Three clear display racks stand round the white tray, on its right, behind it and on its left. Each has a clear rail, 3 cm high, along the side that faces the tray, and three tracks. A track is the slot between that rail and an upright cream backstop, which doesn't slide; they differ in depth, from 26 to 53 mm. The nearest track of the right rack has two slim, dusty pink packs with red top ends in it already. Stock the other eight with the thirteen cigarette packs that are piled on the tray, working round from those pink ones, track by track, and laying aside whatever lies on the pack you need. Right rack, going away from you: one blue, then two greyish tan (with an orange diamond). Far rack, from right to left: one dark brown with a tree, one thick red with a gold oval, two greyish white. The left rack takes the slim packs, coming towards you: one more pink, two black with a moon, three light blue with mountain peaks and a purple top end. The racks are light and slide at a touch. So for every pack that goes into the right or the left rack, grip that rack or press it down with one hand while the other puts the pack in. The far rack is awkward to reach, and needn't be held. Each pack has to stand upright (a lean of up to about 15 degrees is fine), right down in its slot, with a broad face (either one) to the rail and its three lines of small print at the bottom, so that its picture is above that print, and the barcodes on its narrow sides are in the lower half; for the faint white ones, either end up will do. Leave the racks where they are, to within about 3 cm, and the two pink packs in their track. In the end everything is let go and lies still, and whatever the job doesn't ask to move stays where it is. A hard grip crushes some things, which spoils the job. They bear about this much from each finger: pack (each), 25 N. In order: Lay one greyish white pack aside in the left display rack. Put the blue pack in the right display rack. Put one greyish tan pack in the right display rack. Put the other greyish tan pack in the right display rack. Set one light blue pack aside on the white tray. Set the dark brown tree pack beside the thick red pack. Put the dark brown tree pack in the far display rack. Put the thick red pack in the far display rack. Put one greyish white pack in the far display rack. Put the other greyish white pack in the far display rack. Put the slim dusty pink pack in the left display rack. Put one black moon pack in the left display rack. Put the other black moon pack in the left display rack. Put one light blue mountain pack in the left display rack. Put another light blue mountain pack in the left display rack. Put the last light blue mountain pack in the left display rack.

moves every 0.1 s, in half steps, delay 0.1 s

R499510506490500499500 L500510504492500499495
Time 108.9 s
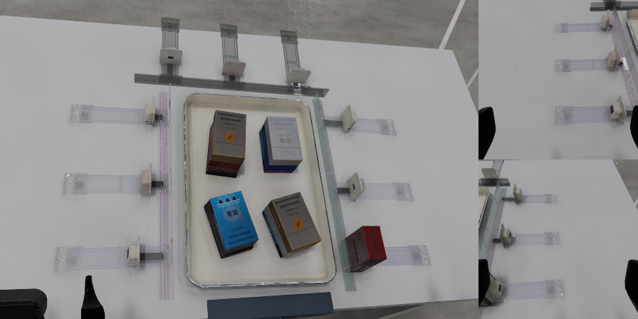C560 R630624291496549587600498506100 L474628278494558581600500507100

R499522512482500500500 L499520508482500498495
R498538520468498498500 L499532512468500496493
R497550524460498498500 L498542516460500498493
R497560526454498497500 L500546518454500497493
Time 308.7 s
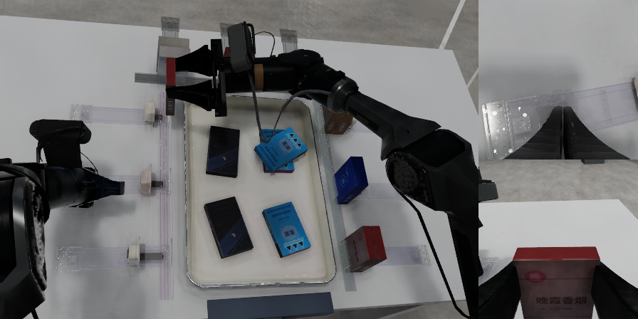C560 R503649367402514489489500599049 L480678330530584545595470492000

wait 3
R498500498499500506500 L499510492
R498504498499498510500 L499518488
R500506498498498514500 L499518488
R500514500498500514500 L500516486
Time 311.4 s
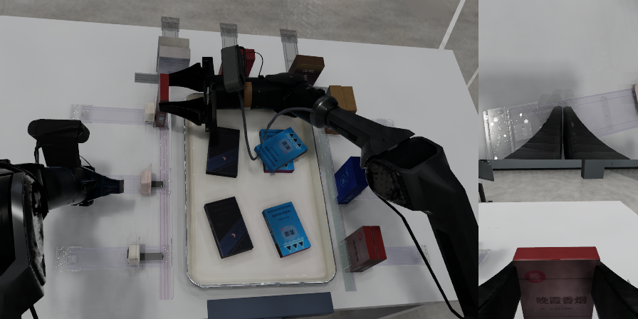C560 R500660367401506489489498599049 L479678331530582548595469492000

R500506500 L500516480494502503500
L500516482494502503500
L500516484494502503500
L500514484494500501500
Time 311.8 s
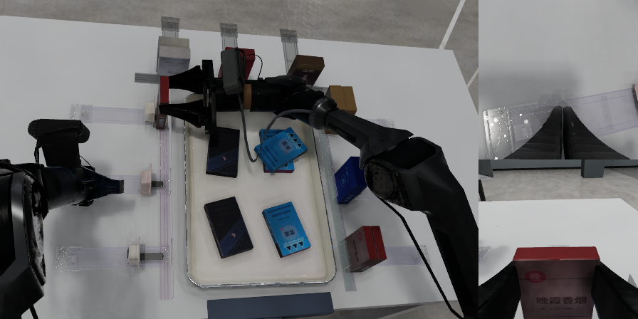C560 R501661366401506489489499599049 L479678331530582548595470492000

L500514484494500501500
L500516482494500503500
R500504500 L500516482494500503500
R500508500 L500516484494500501500
R500508500500500498535 L498514484492500501500
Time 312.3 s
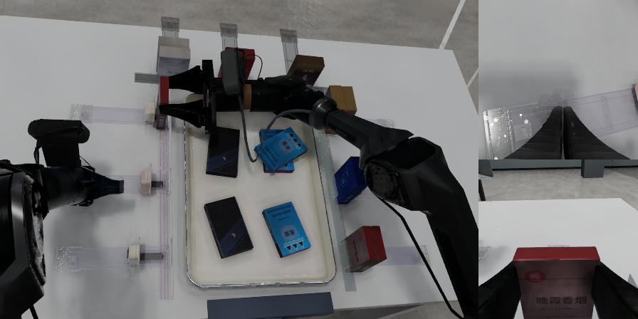C560 R501661366401506489489499599049 L479678331530582548595470492000

R500506500500500498535 L498514484492500503500
R500504500500500498522 L500516482492500501500
R500504500 L500516480494502503500
R500504500 L500516480494502503500
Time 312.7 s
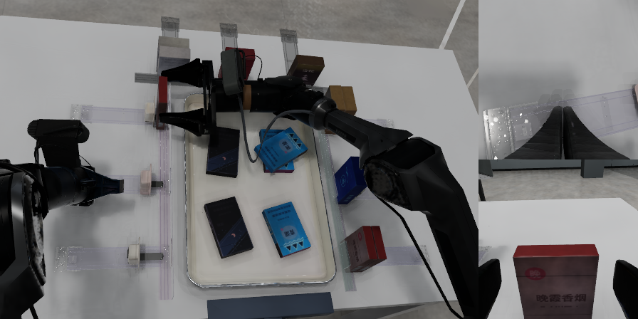C560 R501661366401506489489499599082 L479678331530582548595469493000

R500504500 L500516482494502503500
R500504502 L500516484494502503500
R522494502 L500516482494502503500
R546486503 L500514482494502503500
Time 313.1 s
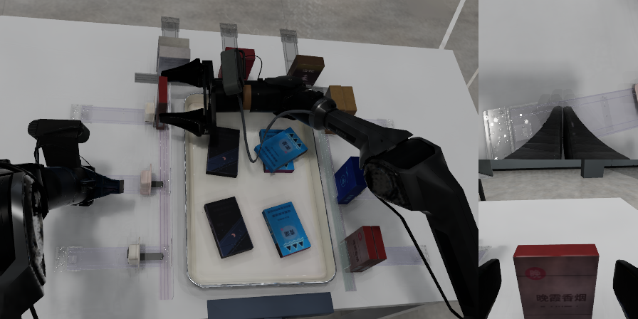C560 R501662366401506489489499599082 L479678331530582548595470492000

R550460487511504495500 L500514484494500503500
R543434475521508494500 L500516484494500501500
R518418450531512491500 L498516482494500501500
R495414433538516488500 L498516482494500503500
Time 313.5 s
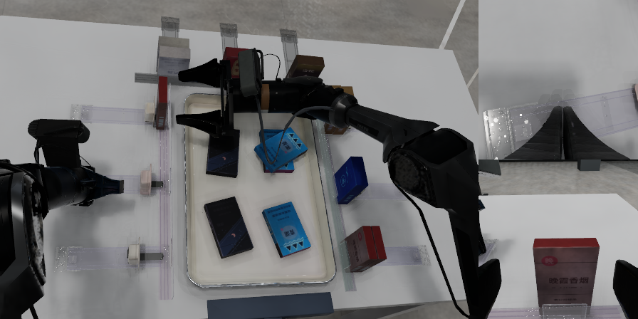C560 R508657364401511492492496600082 L479678331530582548595470492000

R486432432542516485495 L500514484492500501500
R485448438544516481495 L500514482492500501500
R491466459543518479500 L500516482492500501500
R495476473541518478500 L500516482492502503500
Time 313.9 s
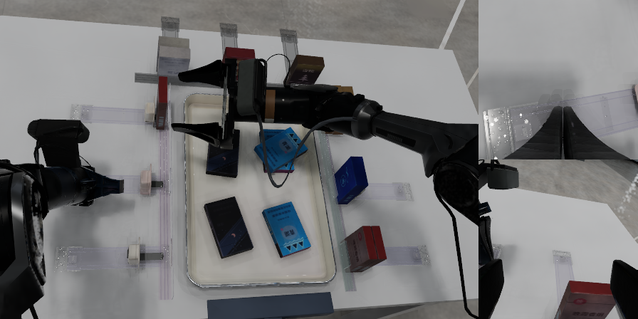C560 R507645353402521503497474596078 L479678331530582548595469492000

R497484490541518476500 L500516482494502503500
R498488496541518476500 L500516480494502503500
R497490506539518474500 L500516482494502503500
R499492510539516474500 L500516484494502503500
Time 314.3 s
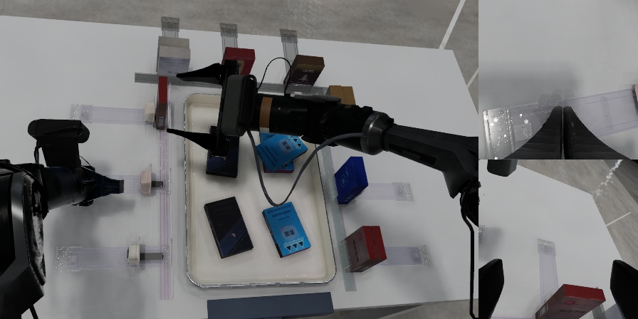C560 R506642351407532517500452588078 L479678331530582548595469492000

R500496514537516472500 L500516482494502503500
R500498516538514470500 L500514482494502503500
R502500516536512468500 L500514482494500503500
R500498518534512466500 L500516484494500501500
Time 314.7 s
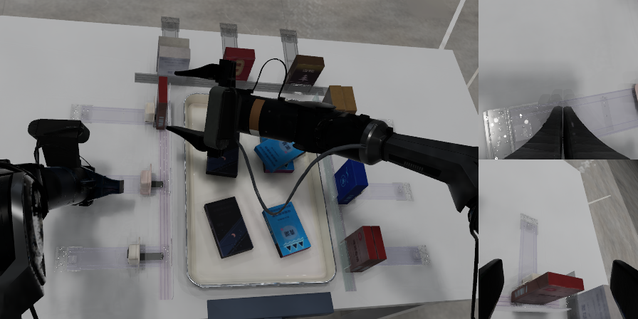C560 R506643353415542532496435576078 L479678331530582548595470492000

R502496516532510465500 L498516482492500501500
R504498515532508463500 L498514484492500503500
R507502509529504461500 L500516482492500501500
R508506505529502459500 L500516480492500501500
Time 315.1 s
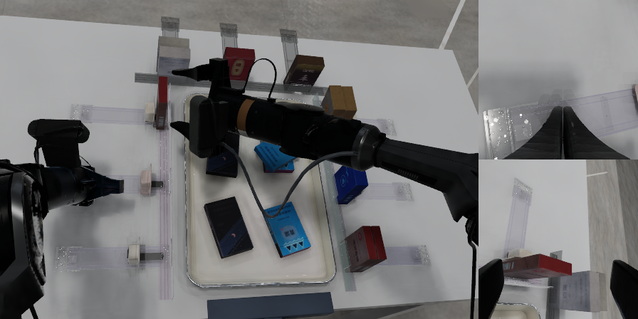C560 R507644355426552543484424564078 L479678331530582548595469492000

R510512501525500457500 L500516480494502503500
R512516497523498454500 L500516482494502503500
R515524492517496454500 L500514484494502503500
R517530488515494453500 L500514482494502503500
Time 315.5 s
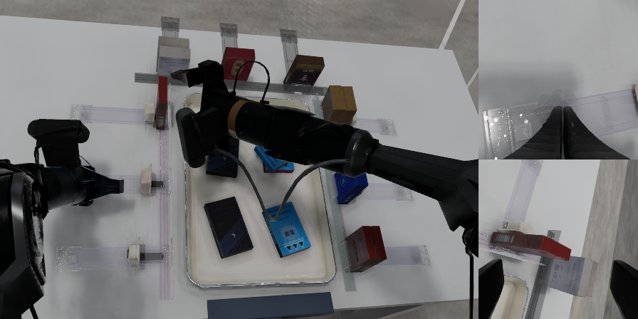C560 R508646355439561551465422552078 L479678331530582548595469492000

R520532486516492451500 L500516482494502503500
R520532482513490453500 L500516484494502503500
R523530478511488453500 L500516482494502503500
R525530479509486453500 L500514482494500503500
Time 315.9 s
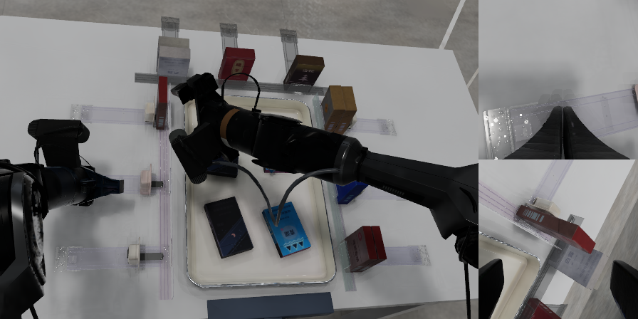C560 R511651353454571554443430543078 L479678331530582548595469492000

R527530477509486453500 L500516482494502503500
R527530475507484453500 L498516482494500503500
R529530473507484455500 L498514484494500503500
R531528473505482454500 L498516482492500503500
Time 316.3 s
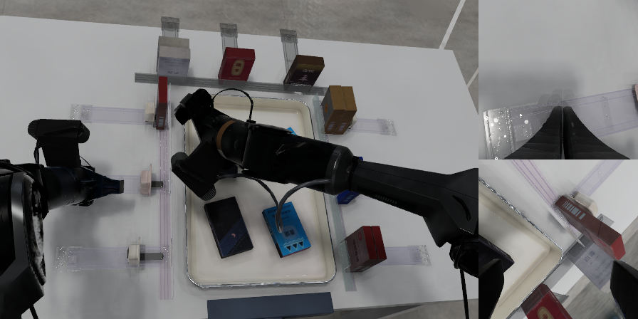C560 R515656349469578554423446534078 L479678331530582548595470492000

R533528474503482454500 L498516482492500501500
R535532472503480452500 L498514484494500501500
R535534472501480452500 L500516482492502503500
R537532472501480452500 L500516482492502503500
